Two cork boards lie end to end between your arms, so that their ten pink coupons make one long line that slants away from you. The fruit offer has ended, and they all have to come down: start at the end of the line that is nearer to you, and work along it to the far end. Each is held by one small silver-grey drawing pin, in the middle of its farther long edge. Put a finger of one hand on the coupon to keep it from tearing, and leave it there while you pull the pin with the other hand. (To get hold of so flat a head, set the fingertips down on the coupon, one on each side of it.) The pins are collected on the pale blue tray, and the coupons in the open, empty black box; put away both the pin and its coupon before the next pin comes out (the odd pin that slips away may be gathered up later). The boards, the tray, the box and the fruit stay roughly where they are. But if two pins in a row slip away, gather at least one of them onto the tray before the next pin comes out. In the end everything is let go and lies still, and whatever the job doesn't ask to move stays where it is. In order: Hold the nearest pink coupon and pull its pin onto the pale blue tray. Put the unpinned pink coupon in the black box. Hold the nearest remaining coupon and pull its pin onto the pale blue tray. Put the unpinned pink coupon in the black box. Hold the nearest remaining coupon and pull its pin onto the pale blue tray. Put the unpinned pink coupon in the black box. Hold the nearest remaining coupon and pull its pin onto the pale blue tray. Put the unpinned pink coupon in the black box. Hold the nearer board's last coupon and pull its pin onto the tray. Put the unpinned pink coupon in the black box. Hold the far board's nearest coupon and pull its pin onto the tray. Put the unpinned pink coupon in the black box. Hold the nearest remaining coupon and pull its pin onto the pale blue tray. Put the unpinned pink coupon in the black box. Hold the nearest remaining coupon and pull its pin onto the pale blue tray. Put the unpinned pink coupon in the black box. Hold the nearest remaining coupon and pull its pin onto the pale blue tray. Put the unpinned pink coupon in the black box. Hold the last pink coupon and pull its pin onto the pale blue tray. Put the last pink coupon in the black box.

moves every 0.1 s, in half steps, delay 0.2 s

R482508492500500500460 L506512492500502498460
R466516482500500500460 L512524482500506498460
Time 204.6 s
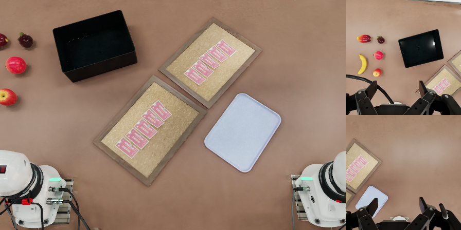C570 R642639404503600495600497501090e635590291 L376632402499600503600501508090e371588284

R422534460500500500460 L528550464502512494460
R384548440502502500460 L542570444504520490460
R354556418504502500472 L554584426506528486460
R342558402504504500481 L556588412506534482460
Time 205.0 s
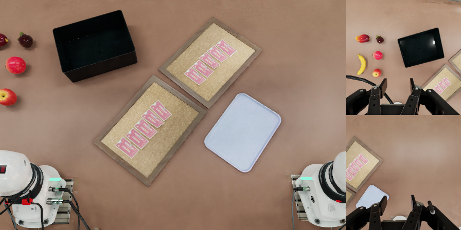C570 R637642403503600493600497502053e634590290 L378636401499600502600500505049e371588282

R342560394506506502491 L556588404508540478471
R346560392506510504500 L554590404510544476487
R352562396506514504500 L552590406512550472495
R354564398506516504500 L552590410512556470500
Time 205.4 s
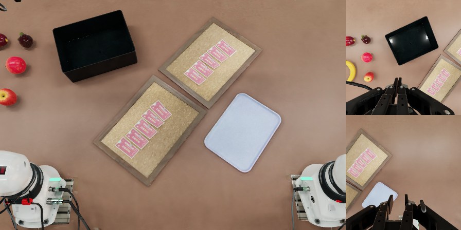C570 R610653391505600493600495501029e631588280 L387651391509600502598492485000e371587270

R354564402506520504500 L554588412512560466500
R354564406506520504500 L556586414512564464500
R354562406506522504500 L558586416512568462500
R354562408506524504500 L558584416512570462500
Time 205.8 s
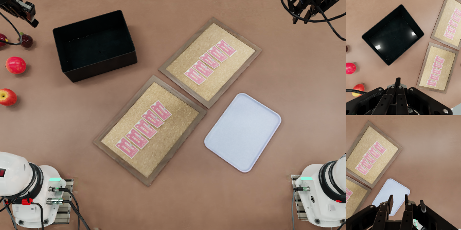C570 R590662379504600493600495495029e630588273 L393663381522598501589480459000e368588261

R354560410506526504500 L560582418514572460500
R356558410506528504500 L560580420514574458500
R354558412504528504500 L560578422514574456500
R352560416504528506500 L560578422514576456500
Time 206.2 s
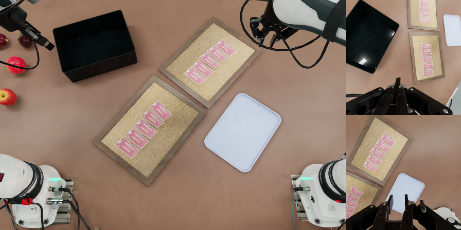C570 R566673366504600495599495484029e627588270 L401678369538592493563468430000e364588258

R348564420502528506500 L562578426514576456500
R344568422500530506500 L562582432512576458500
R342572424498530506500 L562586434512576460500
R340572426498530504500 L560588436510576460500
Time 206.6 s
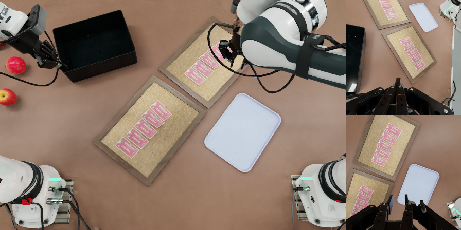C570 R545682353503600499596497471029e624588270 L409690357551583479523464410000e360588260

R338570430498528502500 L560588436508576460500
R334568434500526502500 L560586434506574460500
R330566436500524502500 L558586436506572462500
R328568436498524502500 L558584436506570464500
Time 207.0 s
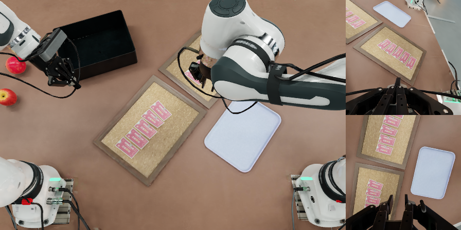C570 R520694338501600500589499455029e617590280 L417705345555574460473470409000e363588274

R326570434498522502500 L556582438504566466500
R324570434496522502500 L556580440504562466500
R326578434496520502500 L558580442504558470500
R330586436498520502500 L558582442504554472500
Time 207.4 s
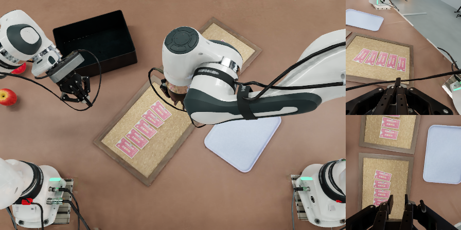C570 R500702328501600501585499447029e607595292 L423718335550567445442479421000e370588287

R342604444500518502500 L558584440504548474500
R352620450500514500500 L556586440504544476500
R366636458500512500500 L554590438504536480500
R376648464500510500500 L552590438504530482500
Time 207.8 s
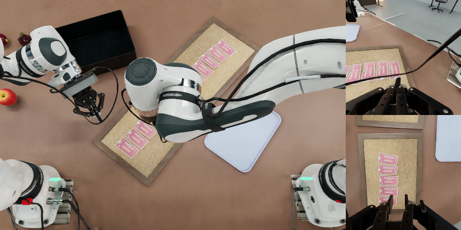C570 R478715316500600500580500440029e591608302 L430730324541562434420490441000e381592298

R390640472502506502500 L548586440504522486500
R402630478 L544580442502516490500
R422594488 L534560458502508494500
R438560496 L528540470500502494500
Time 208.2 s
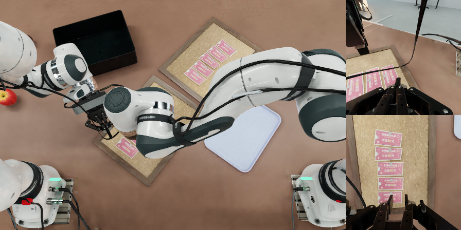C570 R462740308501600498578498437029e574626305 L437745312534561428410497456000e391598307

R456526504504504502500 L516518490500496494500
R470502510504504502500 L510504502500494494500
R480492512506504502500 L506498506502496494500
R488490510506502500500 L506496506502496494500
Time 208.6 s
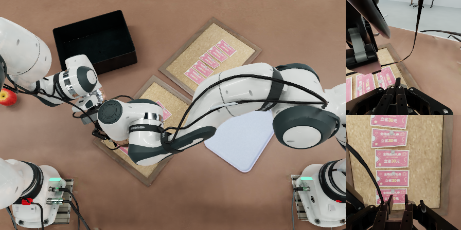C570 R456748306501600498578498437029e567635304 L440750308532560427409497458000e393601311

R492492508 L508498504502498494500
R494494506 L508498502502496496500
R496496504 L506498502
R496500502
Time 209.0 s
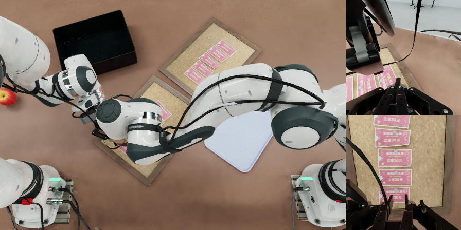C570 R454747307500600498577499437029e567636304 L440750308533560427409498458000e393601312

hold
L498498496
L498498496
L498498496
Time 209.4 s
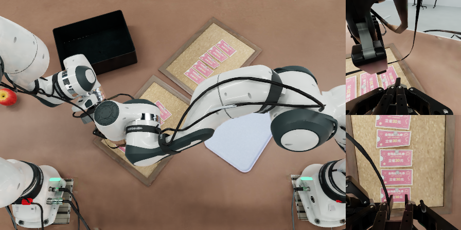C570 R454747307500600500577500436029e566636303 L441750309535560428410499456000e392601312

L498498498
hold
hold
hold
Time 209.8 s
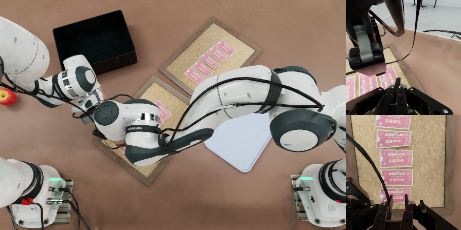C570 R454747307501600500577500436029e566637303 L441750308535560428410499456000e392601312

hold
R498512502 L500510502
R496526504 L502522502
R494542508 L504532502
R490554510 L504540502
R488554508 L504542500e490534556
R486550502 L502540500e490536556
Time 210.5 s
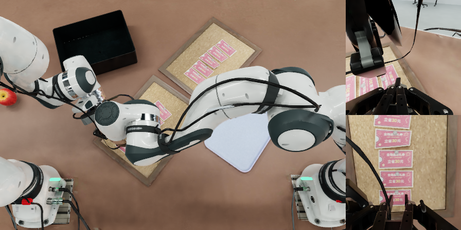C570 R455752308502600500577499436029e565639303 L441752309535561429411500455000e391601314

R486536500 L500534500496504498500
R488524498 L498528502496506498500
R488514500 L498522502496508500500
R490512500 L500520504498508500500
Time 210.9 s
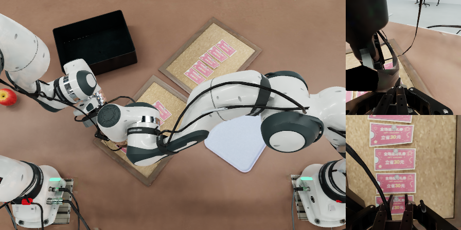C570 R454758308502600500576498436029e564643303 L442756308537561430412500453000e389604318

R492516500 L500520504498508500500e482524538
R492516500 L500520504498508500500e478526542
R492518500 L500522504496506502500
R492520500 L498522504494504504500
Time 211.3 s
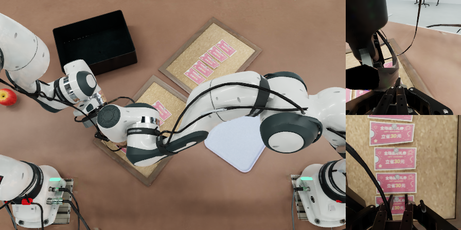C570 R454758308502600500576498436029e563644303 L442756308537561430411502455000e388604319

R492520500 L498522502494504506500
R492520500 L498522502496504506500e478526538
R492520500 L498522502496504506500e480526536
R492520500 L498520504496502504500
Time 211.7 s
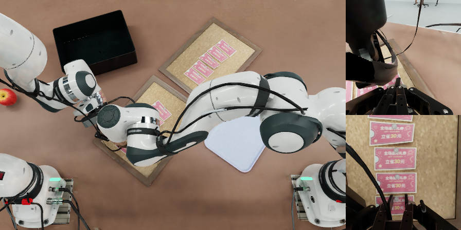C570 R454758308502600500576499436029e563644303 L442756308536560429410503456000e385605321

R492520500 L498520504
R492520500 L498520504
R492520500 L498520504
R492520500 L498520504
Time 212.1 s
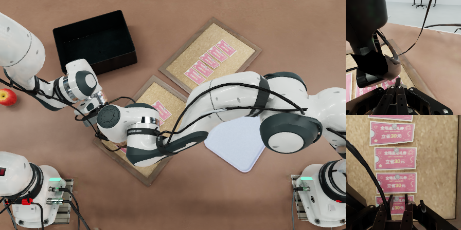C570 R454758308502600500577499436029e563644303 L442756308536559428410502456000e383606323

R492520500 L498520504
R492520500 L498520504
R492518500500496504471 L498520504
R492516500500496504471 L498520504
R492518500500496504472 L498520504
R500520496498498502488 L498520504e492518522
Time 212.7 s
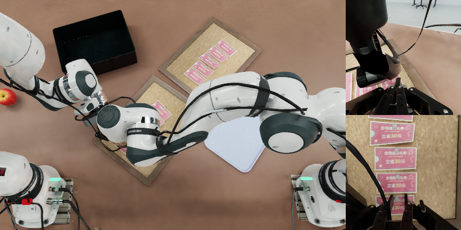C570 R453758309501600501577500436012e563644303 L442756308536559428410502456000e382606323

R502518494498498500491 L498520504e492518522
R502518494498498500491 L498520504
R502518494498498500491 L498520504
R502518494 L498520504
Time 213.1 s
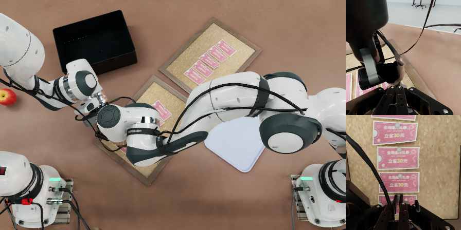C570 R453758309500600501577500436009e563644303 L442756308536559428410502457000e382606324

R502518494 L498520504
R502518494 L498520504
R502518494 L498520504
R502518494 L498520504
R502518494 L498520504
R502518494 L498520504
R502518494 L498520504
R502506496 L498520504
R500496498 L498520504
R502484498 L498520504
R502472498 L498520504
R508450498 L498520504
R516428498 L498520504
R566416500 L498520504
R618408502 L498520504
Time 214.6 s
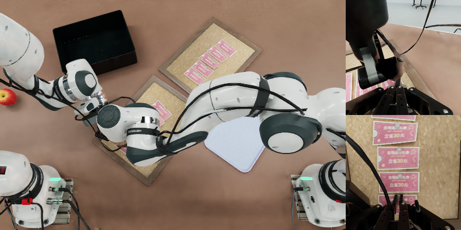C570 R453757309501600501577500436009e564641303 L442756308536559428410502457000e381607324

R672424504 L498520504
R716446500 L498520504
R742464496 L498520504
R750474490 L498520504
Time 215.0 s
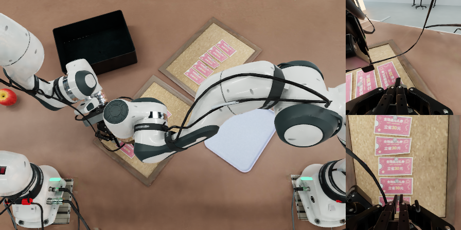C570 R464749312499600502577502437009e572629305 L442756308536559428410502457000e381607324

R748476488 L498520504
R744474488 L498520504
R740474490 L498520504
R738474494 L498520504
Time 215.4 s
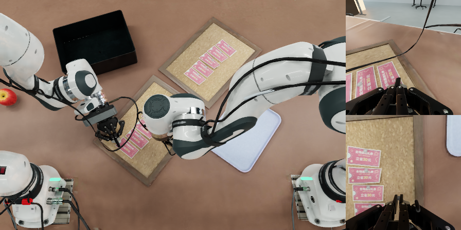C570 R493749312500600500577500437009e588611305 L442756308536559428410502457000e381607324

R734476496 L498520504
R732478500 L498520504
R708500502 L498520504
R682522504506500500491 L498520504
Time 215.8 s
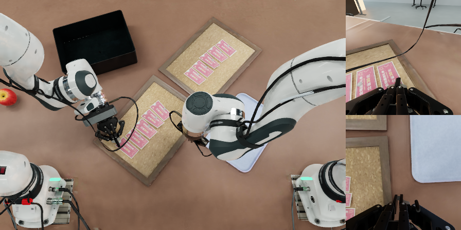C570 R521748312500600497578498437009e601600299 L442756308536559428410502457000e381607324

R634532500 L498520504
R594534498 L498520504
R560524502 L498520504
R538516504 L498520504
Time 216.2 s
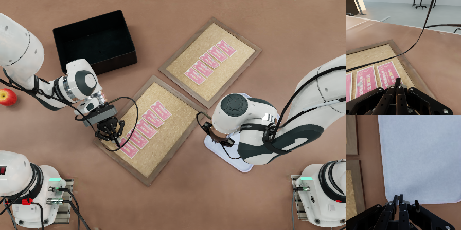C570 R540753312500600498578499438009e608595295 L442756308536559428410502457000e381607324

R526512498 L498520504
R522512494 L498520504
R520512492 L498520504
R520512492 L498520504
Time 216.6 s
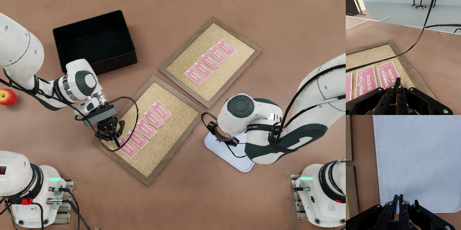C570 R543754313500600500579500438009e608596296 L442756308536559428410502457000e381607324

R520512492500504500520 L498520504
R520512492500504500520 L498520504
R520510494500504500520 L498520504
R520508494500504500510 L498520504
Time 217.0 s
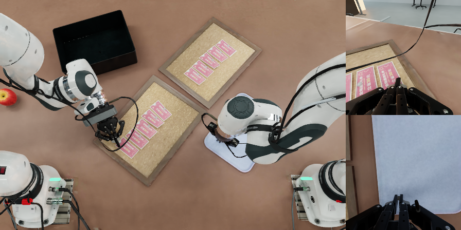C570 R543755313500600500579500438014e608596296 L442756308536559428410502457000e381607324

R518506494 L498520504
R518504494 L498520504
R518504494 L498520504
R518504494 L498520504
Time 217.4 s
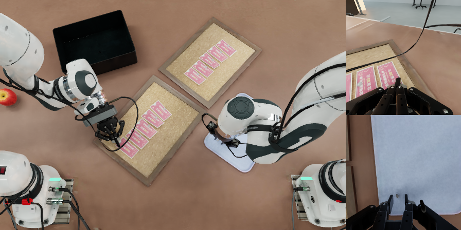C570 R543756313500600500578500438029e607596297 L442756308536559428410502457000e381607324

R516502494 L498520504
R510500496 L498520504
R506498500 L498520504
R502496502 L498520504
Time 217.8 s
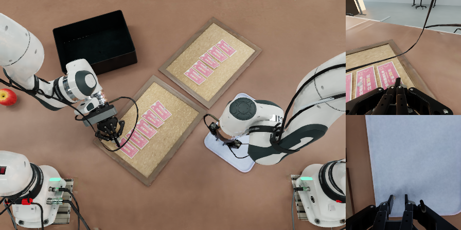C570 R545757312500600499577500437029e607596296 L442756308536559428410502457000e381607324

R500494504 L498520504
R500494504 L498520504
R500494504 L498520504
R500494504 L498520504
R500494504 L498520504
R500494504 L498520504
R500494504 L498520504
R500494502 L498520504
R500496502 L498520504
L498520504
L498520504
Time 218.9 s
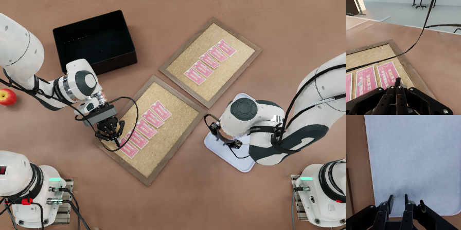C570 R545756312499600500577501437029e608596296 L442756308536559428410502457000e381607324

R504500498 L498520504
R504502498 L498520504
R496482500 L498520504
R488462502 L498520504
R444454520 L498520504
R402450538 L498520504
R364466552 L498520504
